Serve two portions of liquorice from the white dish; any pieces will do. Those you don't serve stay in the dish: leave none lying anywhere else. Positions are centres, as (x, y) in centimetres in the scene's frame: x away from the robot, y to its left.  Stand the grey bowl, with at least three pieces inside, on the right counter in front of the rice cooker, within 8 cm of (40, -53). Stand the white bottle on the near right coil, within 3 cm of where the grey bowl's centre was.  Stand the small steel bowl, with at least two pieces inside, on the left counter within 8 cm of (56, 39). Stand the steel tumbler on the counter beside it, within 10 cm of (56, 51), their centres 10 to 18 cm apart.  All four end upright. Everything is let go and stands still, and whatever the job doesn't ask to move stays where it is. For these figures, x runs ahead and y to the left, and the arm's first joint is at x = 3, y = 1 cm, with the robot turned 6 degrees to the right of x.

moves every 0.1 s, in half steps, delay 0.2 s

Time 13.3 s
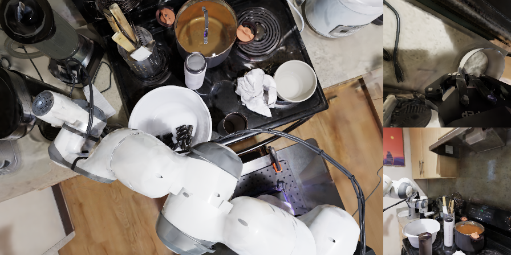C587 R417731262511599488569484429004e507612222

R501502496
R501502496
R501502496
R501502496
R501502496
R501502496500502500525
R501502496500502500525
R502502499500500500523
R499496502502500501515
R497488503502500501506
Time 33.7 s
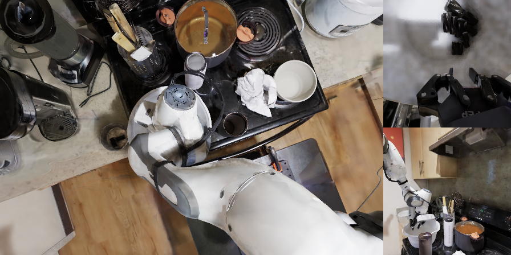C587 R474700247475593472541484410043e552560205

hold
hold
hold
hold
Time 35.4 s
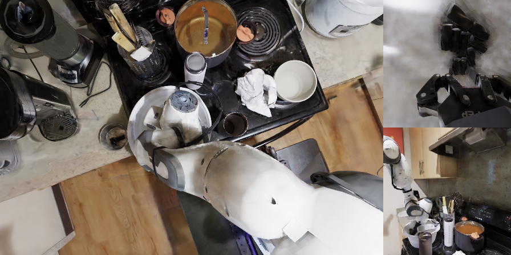C587 R477719245477592468542479412044e544567215

R493500504
R493500504
R493500504
R493500504
R493500504
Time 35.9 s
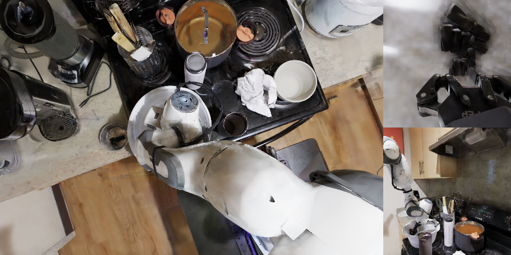C587 R477719245477592468542479412044e544567215

R495502503
hold
hold
hold
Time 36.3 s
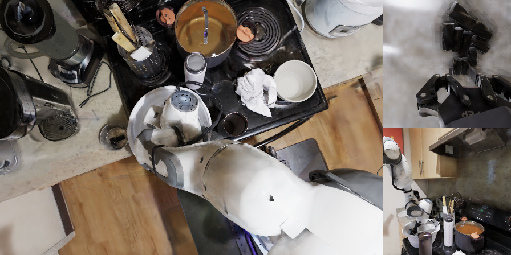C587 R477719245477592468542480411044e544567216

hold
hold
R499500498500500500460
R499502498500500500460
R499502496500500500460
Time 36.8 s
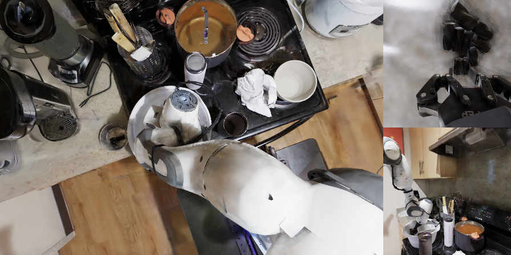C587 R476719246476592468542480411042e544567216

R504502495500500500468
R504500495500500500471
R504500495500500500472
R509490497501500498472
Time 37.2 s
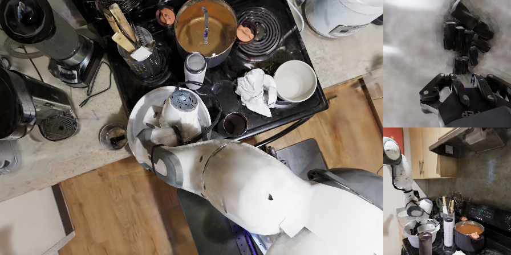C587 R476719246476592468542480411028e544567216

R513482498501500498473
R517460505
R520440510
R523424515
R523412520
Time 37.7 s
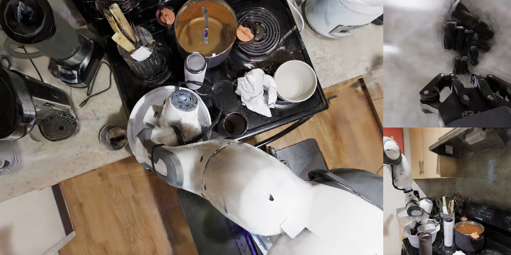C587 R476717247475592468542480411028e545566215

R523428513
R522450505
R520470496
R521484492498500493490
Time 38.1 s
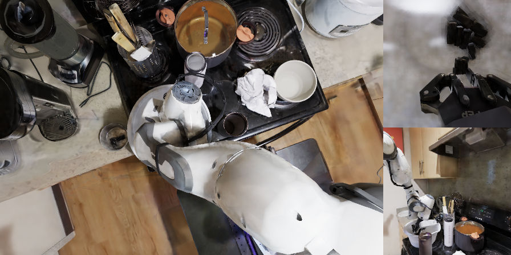C587 R476708250474591469542482411028e548563212

R521488492498500493490
R521488492498500493490
R519488493
R512488495
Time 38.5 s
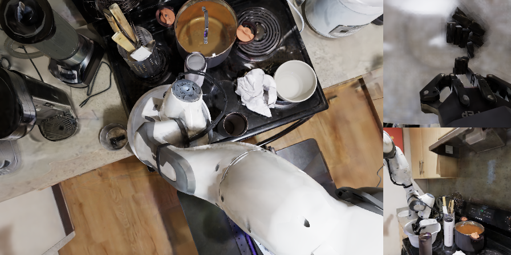C587 R477708250475591468542480412028e549563211

R507490496
R503494497
hold
hold
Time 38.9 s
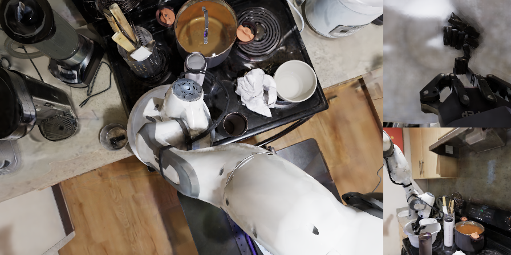C587 R479706249477592468542479411028e551562209

R498504499
R496504499
R496504501
R498504501
R497504503
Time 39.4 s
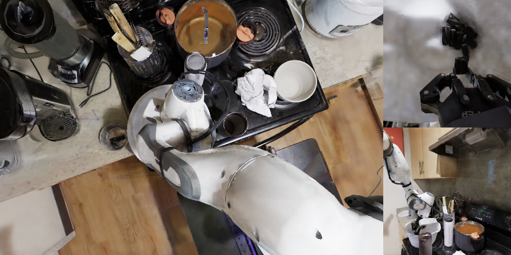C587 R479706249477592468542479412028e551561209

R497504503
R497504503
R497502503
R510486507
R524470511502502501490
R543440524502504501490
R561412531504506501490
R584386540504508501490
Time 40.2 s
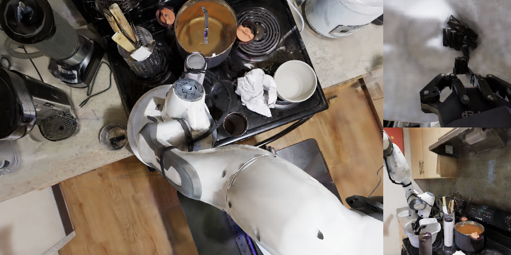C587 R481705251477592468541480411028e553560207

R602370544506510502490
R616370546506512500490
R623374544506514500490
R631390542508516500490
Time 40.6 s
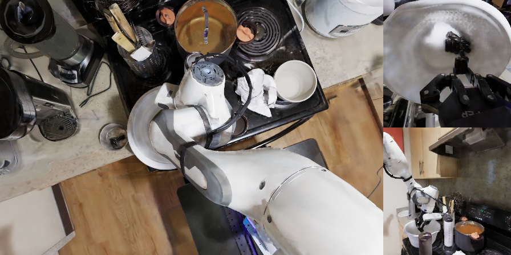C587 R492689260475592471537482409027e562557199

R636404540508516500490
R643426540508516500490
R647442539508516500490
R650464542508516500490
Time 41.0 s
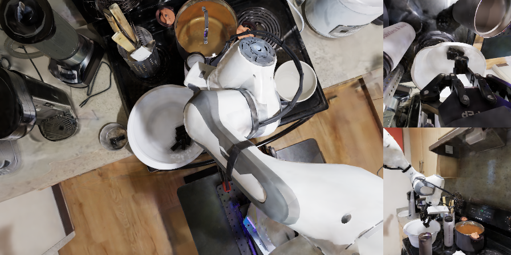C587 R512674269473593477529485405027e572554188

R652478544508514500490
R650496550508512500490
R649510554508512500490
R647524553508510500490
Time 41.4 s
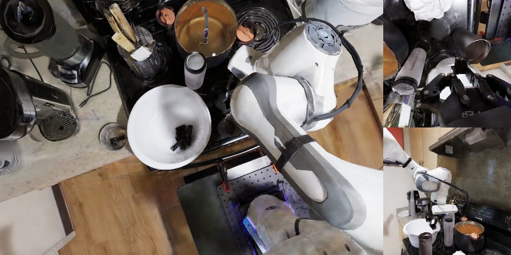C587 R535670277471594484518489402027e578554183

R646534555510510501490
R644548561510510501490
R645556565511510499490
R644564569509510499490
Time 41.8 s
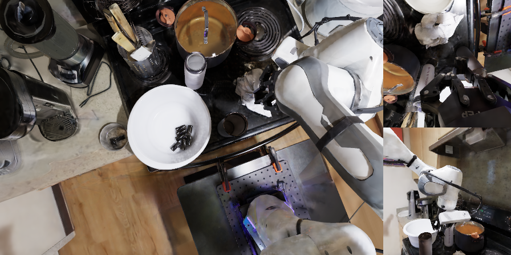C587 R557673284469594490510493401027e580554185

R642568575509510499490
R637570578508510500490
R634574581508508500490
R623572577508506500490
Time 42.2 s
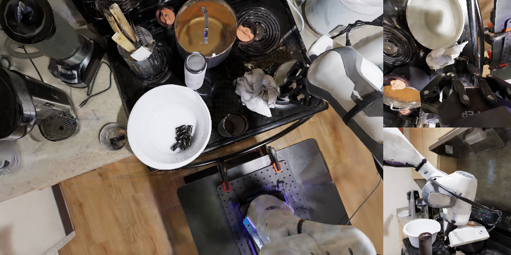C587 R579682291469595495503496400027e581555195

R611570574506504500490
R584562561
R561554548504502501490
R533536537
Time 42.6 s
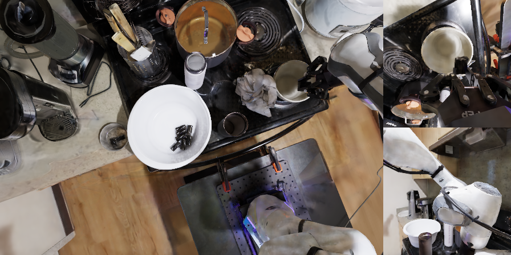C587 R597692299470595498498498400027e580558209

R516520530506500502490
R507508525508498502490
R504500522508498502490
R502500520508498502490
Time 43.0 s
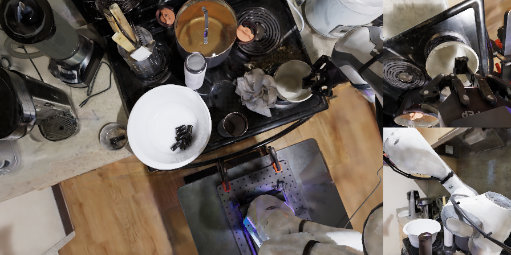C587 R600696300470595498498497400027e580560215

R503500518508498502490
R504502514
R503502509
R500504506
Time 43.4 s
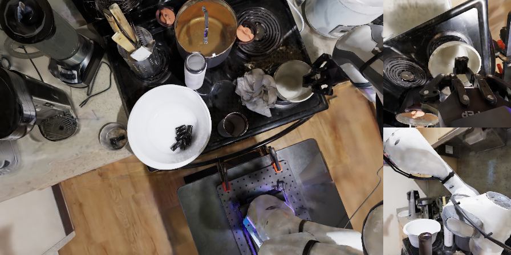C587 R600695302469595500499500400027e580561215

R499502504
hold
hold
hold
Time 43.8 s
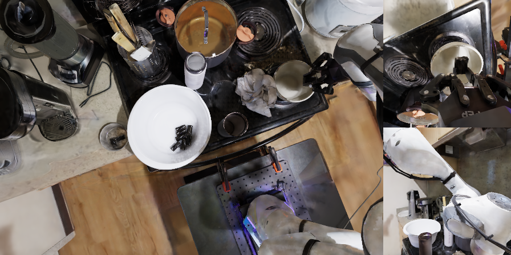C587 R600696303469595501499500400027e580561216

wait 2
R489520507
R477540514
R469564513
R465582512
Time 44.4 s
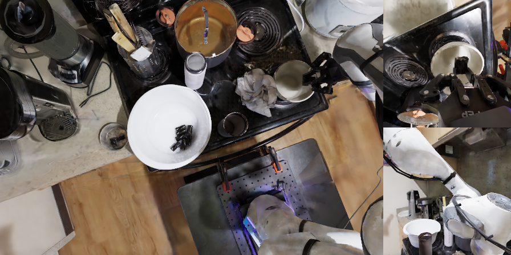C587 R599697304468595501499501400027e580562218

R471584506
R478580504
R485564502
R489550503
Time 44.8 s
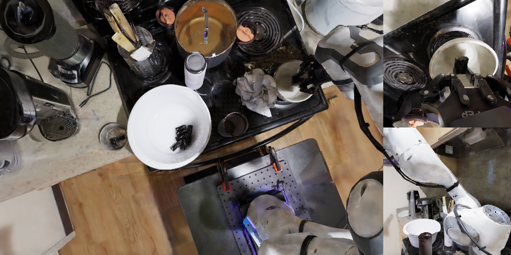C587 R594708305468595501499500400027e578565224

R493534504
R494526505
R497518503
R499514504
